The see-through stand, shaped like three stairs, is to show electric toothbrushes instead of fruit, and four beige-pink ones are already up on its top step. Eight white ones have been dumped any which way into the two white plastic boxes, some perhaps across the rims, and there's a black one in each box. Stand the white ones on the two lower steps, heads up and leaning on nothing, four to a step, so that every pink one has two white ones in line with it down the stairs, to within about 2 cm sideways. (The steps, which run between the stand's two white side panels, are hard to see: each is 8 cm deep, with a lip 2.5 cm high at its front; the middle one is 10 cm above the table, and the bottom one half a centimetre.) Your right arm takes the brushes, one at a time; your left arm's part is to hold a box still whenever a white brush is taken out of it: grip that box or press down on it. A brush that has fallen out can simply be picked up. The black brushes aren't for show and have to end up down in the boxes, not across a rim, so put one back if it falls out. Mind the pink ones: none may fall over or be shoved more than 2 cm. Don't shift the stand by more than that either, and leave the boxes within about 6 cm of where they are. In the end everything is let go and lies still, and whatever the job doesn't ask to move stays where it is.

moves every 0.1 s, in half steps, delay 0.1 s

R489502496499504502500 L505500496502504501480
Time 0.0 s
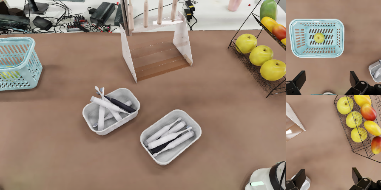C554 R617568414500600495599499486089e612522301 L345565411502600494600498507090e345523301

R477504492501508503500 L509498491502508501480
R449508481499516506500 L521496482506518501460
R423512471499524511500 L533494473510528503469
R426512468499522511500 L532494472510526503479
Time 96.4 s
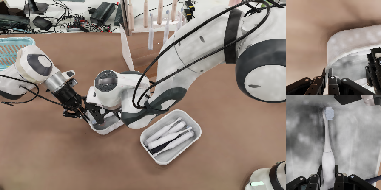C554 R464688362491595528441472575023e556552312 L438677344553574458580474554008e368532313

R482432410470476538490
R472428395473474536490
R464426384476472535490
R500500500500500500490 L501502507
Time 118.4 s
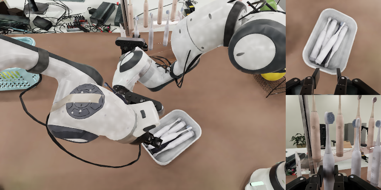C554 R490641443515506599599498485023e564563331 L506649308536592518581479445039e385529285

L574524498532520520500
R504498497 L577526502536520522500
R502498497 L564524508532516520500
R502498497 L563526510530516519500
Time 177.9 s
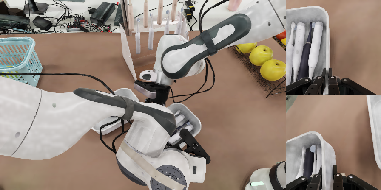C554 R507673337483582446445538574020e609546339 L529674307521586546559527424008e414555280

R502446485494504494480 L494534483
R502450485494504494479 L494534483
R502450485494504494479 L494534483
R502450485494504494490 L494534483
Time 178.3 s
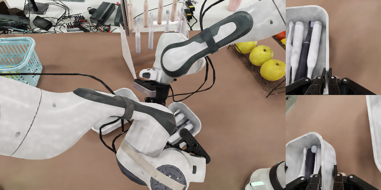C554 R507672337483582446445538574021e609545337 L529674308521586547559527424008e414555280

R502456485494504494490 L494534483
R501466487496502495477 L492536482
R498480487497500498476 L492540482
R498492492498500499475 L491544483495502504491
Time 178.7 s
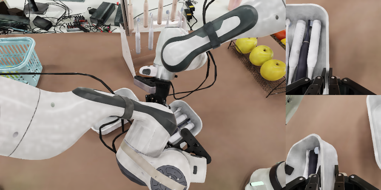C554 R508666336484582445447540575024e610542335 L529673307522586547559527424009e414555280

R497498494497500501475 L490544485495502504491
R498502495499500502475 L490544485495502504491
R498502495 L490544485495502504491
R497502496 L490544485495502504491
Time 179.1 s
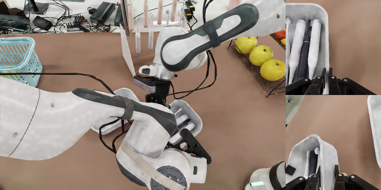C554 R508665335484582444447541575025e609541334 L529673307522586547559527424010e414555279

R498496499502498501490 L490544485495502504491
R501488503504498500490 L489544487
R504476518516492500490 L489544487
R511468534526488498490 L491544488
R520466562540482497490 L492542486496502503490
R530468586553478495490 L494544483495502502490
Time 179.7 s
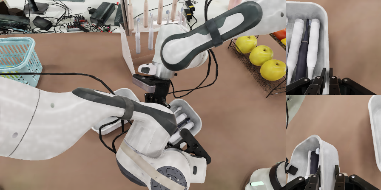C554 R507662335485583447445538575023e609539331 L529673308521586547559527424010e414555279

R539476611558474494480 L495540481495502502490
R549492626562470491493 L505520487494502499492
R547508618554474493500 L515500485496502495492
R500500500500500500500 L500500500500500500492
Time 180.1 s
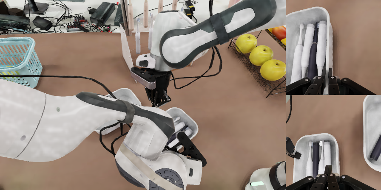C554 R510655343492592463441526576000e607532322 L526679307519586547558528424008e415556280

R500500500500500500500
R496506507
R501514539511496504500
R505518549513496505500
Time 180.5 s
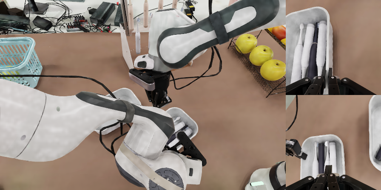C554 R510653338495592460442530576000e606530319 L526679307519586547558528424008e415556280

R503518552512496507500
R503518552512498507500
R503518552512498507500
R501518551512496507500
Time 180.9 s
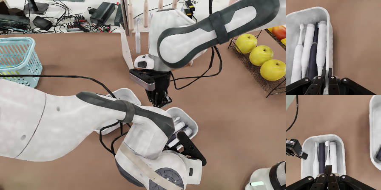C554 R510653339495592460442530576000e606530319 L526679307519586547558528424008e415556280

R498516540512496507500
R495512525509496505500
R492508510504496505500
R494506499
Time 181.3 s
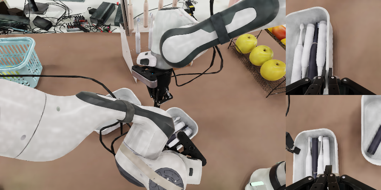C554 R511655345494593465441525577000e607530319 L526679307519586547558528424008e415556280

R494504494
R497504494
R498504495
R500504496
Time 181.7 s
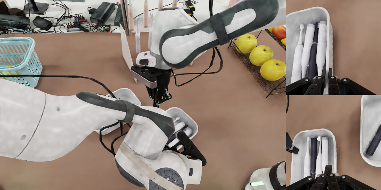C554 R510655345493594466440524576000e606530319 L526679307519586547558528424008e415556280

R501504498
hold
hold
hold
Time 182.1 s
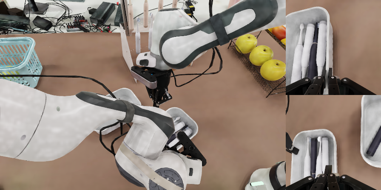C554 R510655345493593465440524576000e606530320 L526679307519586547558528424008e415556280

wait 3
R501500498499502497500e497498496
R506504494498508495500e495496493
R512512486497518489500e489494487
R519520478494532485500e484490480
R526526473491546479500e476484468
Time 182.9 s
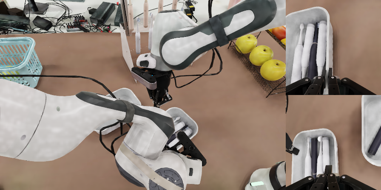C554 R511657344494593464443526578000e606531320 L526679307519586547558528424008e415556280

R533528470491558475500e471478458
R542528471492568468500e465472444
R546526471494578465500e463468431
R553524475495586460500e461464421
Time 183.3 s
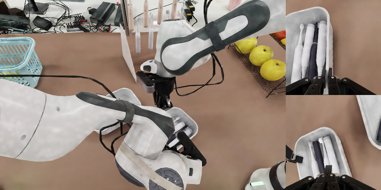C554 R515662339493591459470538588000e603530318 L526679307519586547558528424008e415556280

R556520478497594457500e462464412
R559514485498602458500e466462405
R557506488498608458500e472462398
R558496494499614461500e480464393
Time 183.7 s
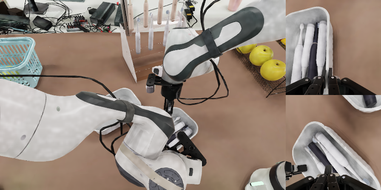C554 R522667336491590457520543588000e599527311 L526679307519586547558528424008e415556280

R557488497498618462500e488464390
R553480500496622466500e496468388
R551474503495624472500e503470387
R546470503492624477500e510474387
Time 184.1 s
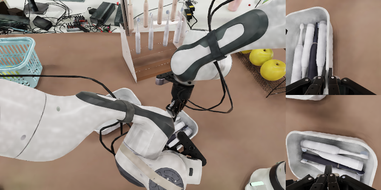C554 R528667338483591462572538558000e597523300 L526679307519586547558528424008e415556280

R542464503490622481500e518476389
R538460501487618486500e526480396
R532458500484614491500e533484399
R527456497481608496500e536488406
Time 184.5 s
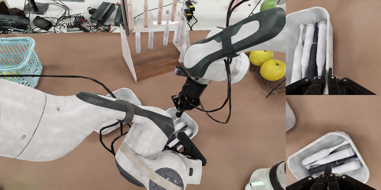C554 R534663342470591473595532503000e599520288 L526679307519586547558528424008e415556280

R524458493478602502500e540492412
R521460491477594503500e542494420
R518464489478584506500e542496429
R512468486477572508500e540498437
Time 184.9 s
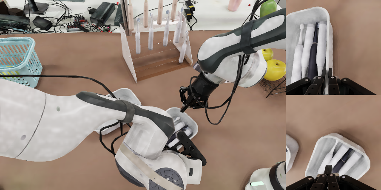C554 R537658345458589483584531455000e604519278 L526679307519586547558528424008e415556280

R510472483479560509500e536500447
R505478482482548508500e531500458
R504484481487534507500e523502467
R499490481491520504500e516502475
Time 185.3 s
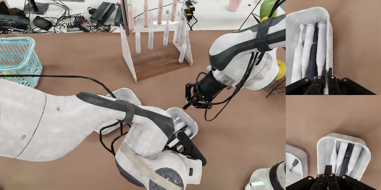C554 R539655346451586490566529431000e608518273 L526679307519586547558528424008e415556280

R497494480492512502500
R495496481493508501500
R495496484495508502500
R495496484495506502500
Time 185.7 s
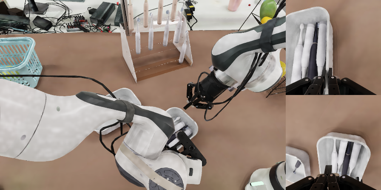C554 R540654345450586491563529427000e609518271 L526679307519586547558528424008e415556280

R496496486496504503500
R497496489
R498498492
R497498496
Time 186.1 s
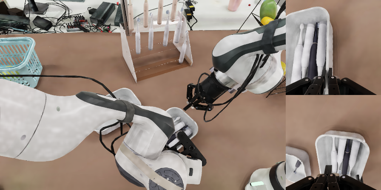C554 R539654344449586491561528426000e610518270 L526679307519586547558528424008e415556280

hold
hold
hold
R495516502496498503514
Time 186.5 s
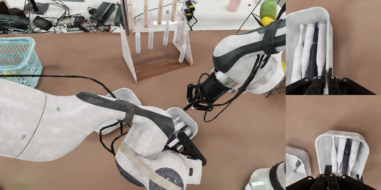C554 R539654343449586491560528425000e610518270 L526679307519586547558528424008e415556280

R494530503494498506512
R489560508491496509518
R485586515490492510508
R483588518490492510506
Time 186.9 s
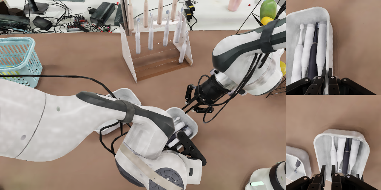C554 R539656342446584489559528424017e608518273 L526679307519586547558528424008e415556280

R478594527490492510500
R475598532490492510500
R473592528491492509500
R470586525493492508500
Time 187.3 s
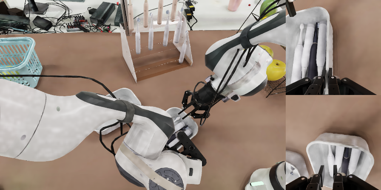C554 R537667343443580484559527424019e602520288 L526679307519586547558528424008e415556280

R469574519494494506500
R467564514497494505500
R466556508500496504500
R463554505
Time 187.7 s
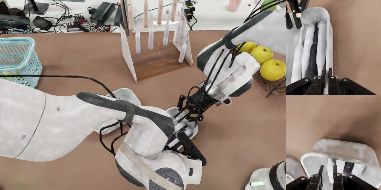C554 R534676344441578481559526424019e596523301 L526679307519586547558528424008e415556280

R465552501
R469552501
R475550504504496497500
R480548507505496496500
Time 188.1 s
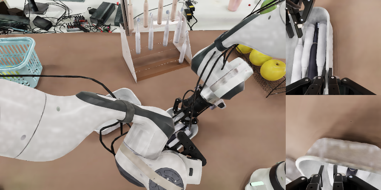C554 R529680343439577480558527423019e593526306 L526679307519586547558528424008e415556280

R484542507503496495500
R488538509503496495500
R491534509505496496500
R493530508505496496500
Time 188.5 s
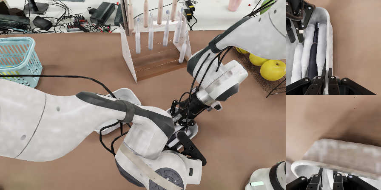C554 R527683342439577480559526424019e591528309 L526679307519586547558528424008e415556280

R491526504505496496509
R488524500505498496509
R482524495504498497510
R478526486505496496500
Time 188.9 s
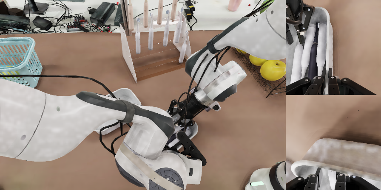C554 R525683342439577480559527424028e590528309 L526679307519586547558528424008e415556280

R477526480503496495500
R475526479503496495500
R480528482503496495500
R484528484503496495500
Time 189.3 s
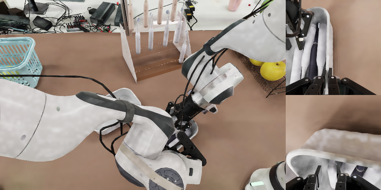C554 R522683339439577480559527424031e589528308 L526678307519586547558528424008e415556280

R487528486503496495500
R487530486503496495500
R488530484503496495500
R488530484503496495500
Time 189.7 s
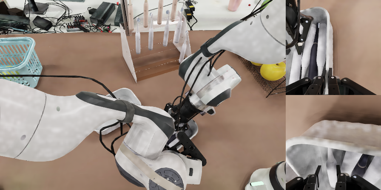C554 R519683338439577481558527424031e588528308 L526678307519586547558528424008e415556280

R490530485503496495500
R495530488503496495500
R498530492503496495500
R501530494501496494500
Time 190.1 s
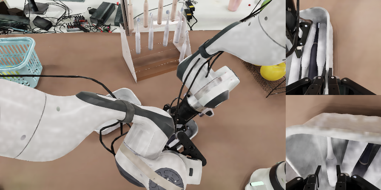C554 R517683336439577481558528424031e587528307 L526678307519586547558528424008e415556280

R503532495501494494500
R503530495501494494500
R503530495501494494500
R503530495501496494500
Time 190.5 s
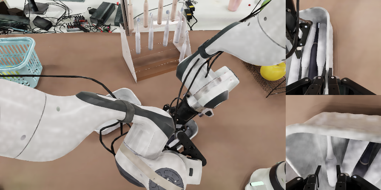C554 R517683336439577481558528424031e587528307 L526678307519586547558528424008e415556280

R506528494
R508526493
R508524493
R508524493
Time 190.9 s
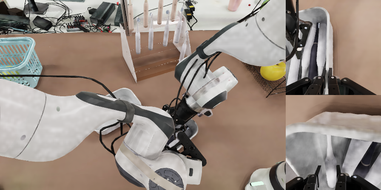C554 R516684336440578481559528424031e586529308 L526678307519586547558528424008e415556280

R508524493
R504524497
R500524500
R498524503
R494522506
R494522506
R494522506
R497522505
R497520505
R498520503
R498520503
R498520503
R498520503
R498520503499498497469
R498520503499498497469
R497518505499498497471
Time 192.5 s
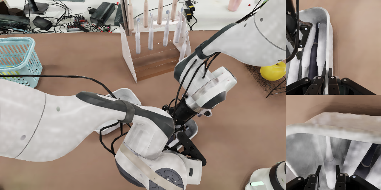C554 R516684336440578481560528425026e586529308 L526678307519586547558529424008e415556280

R499512506499498497477e495508513
R499512506499498497477
R501512507499498497477
R501512507
R501512507
R501512507
R501512507
R502506508
R506502510
R509490509
R511476509
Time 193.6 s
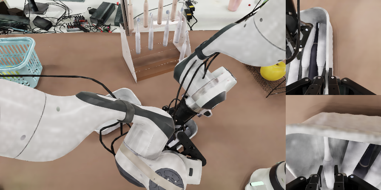C554 R516684336440578481560527425023e586529308 L526678307519586547558529424008e415556280

R514450508
R517426507
R518400505
R517382503
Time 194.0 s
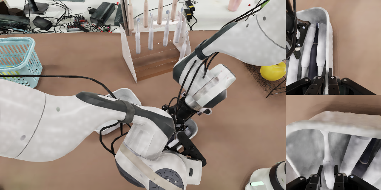C554 R516682336442579479562526426023e587528306 L526678307519586547558529424008e415556280

R517388498500504504490
R516400500502504505490
R517426498500504504490
R516448493 L503498504
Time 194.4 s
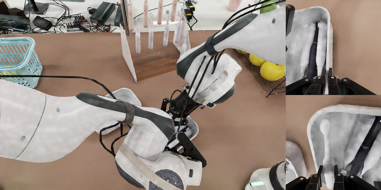C554 R517671337443580481562527426023e592523297 L526679307519586547558529424008e415556280

R515464490495502504490 L502498505
R512472491495502504490 L502498505
R511474492495502504490 L502498505
R508472493495502504490 L502498505
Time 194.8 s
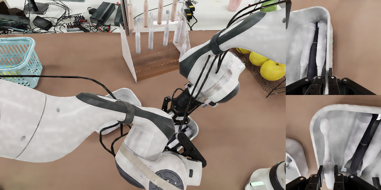C554 R518669337442580481562527426023e594522294 L526679307519586547558529424008e415556280

R509472496 L503498504
R505478498 L503498504
R503486499 L503498504
R501494498 L503498504
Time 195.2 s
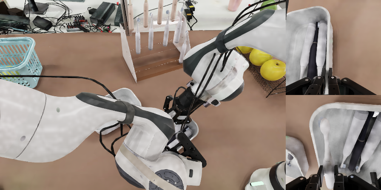C554 R519666336441578480560527425023e596521292 L526679307519586547558529424008e415556280

L503498504
R498504499 L501498503
R497504501 L501500503
R497504501
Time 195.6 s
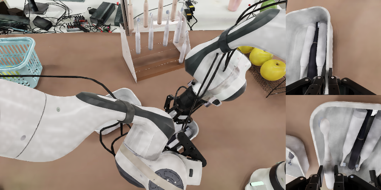C554 R519665336441578480560527425023e597520290 L526679307519586547558528424008e415556280

R497504501
R496504503
R496504503
R496504503
R496504503
R496504503
R496504503
R496502503
R495502504
R497500505
R498500503
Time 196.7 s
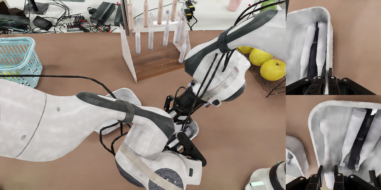C554 R519666336441578480560527425023e597521291 L526679307519586547558528424008e415556280

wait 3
R502494505506498501490
R504488509511496501490
R506476522523488504490
R509464533534482505490
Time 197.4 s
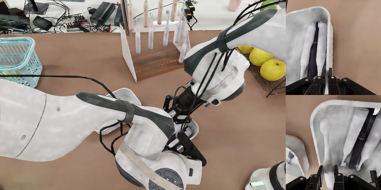C554 R518665337441578480561528426023e597521291 L526679307519586547558528424008e415556280

R515454547544478508490
R517448555548476508490
R523450566551476508490
R525452574553476507490
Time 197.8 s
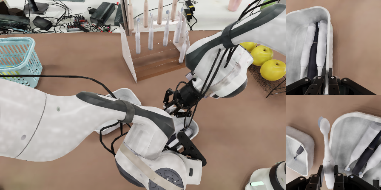C554 R519661343440579488568542440023e599520288 L526679307519586546558528424008e415556280

R529456580553476507490
R527460586552476506490
R526462593553476504490
R526466597552476501490
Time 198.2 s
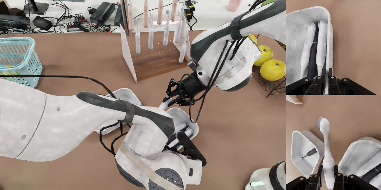C554 R522656354439579500573556461023e601519285 L526679307519586547558528424008e415556280

R527470600553478500490
R526474601551478499490
R519484577538484498490
R518490579536484497490
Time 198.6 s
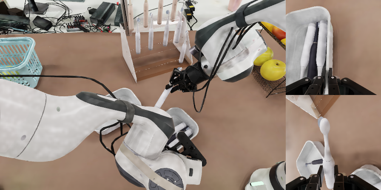C554 R525651368438578512576563485023e601519286 L526679307519586547558528424008e415556280

R519494584540482495490
R517496572532486495490
R520498582535486494490 L500500500500500500531
R521498590539484492490 L500500500500500500531
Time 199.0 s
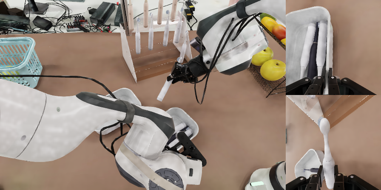C554 R527649378438576519578563502023e601520290 L526679307519586547558528424009e415556280

R519500577534486492490 L500500500500500500530
R519502584535486490490 L500498500500500500520
R521504590540484490490 L502494501500500500511
R518504574533488491490 L502494501
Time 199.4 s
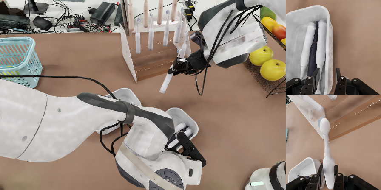C554 R529648389439574527579559518023e600521294 L526679307519586547558529424038e415556280

R520506582536486488490 L501488498
R523508591540484486490 L502484497
R518506574533488486490 L500484496
R519510581536488485490 L499468493
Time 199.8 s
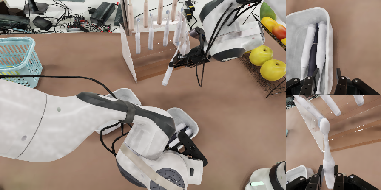C554 R531648400439571534579551534023e598523300 L527678307519586547558528424039e415556280

R520512587539486483490 L501452489498498499500
R522512597546482480490 L501434487494494494500
R523516602548482476490 L499422486490490492500
R523520602549482474490 L491422488484482487500
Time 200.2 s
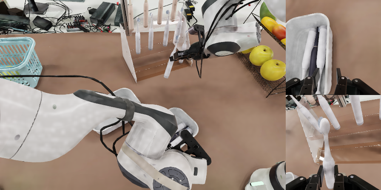C554 R533648411440568543578538549023e597525306 L529673306520586546560527424039e414555279

R521524599550484473490 L482428492480476482500
R517528592548484472490 L470438497473470478500
R513532587544484470490 L460446498470466476500
R505536581535486474490 L454452497466464474500
